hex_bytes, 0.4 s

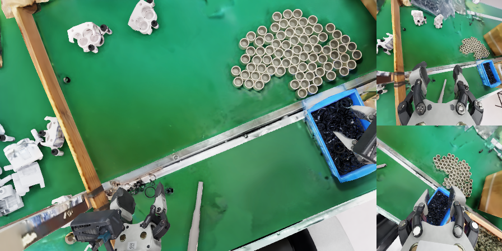R 302 612 32, -58 64 50, 52 -18 84, 48. L -93 582 -98, -1 54 84, 93 -30 20, 61. Camera 820, -1 100 4, 100 1 0

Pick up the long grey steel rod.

88F5408BDA2D7C45009A877676E7496F084E6217F8
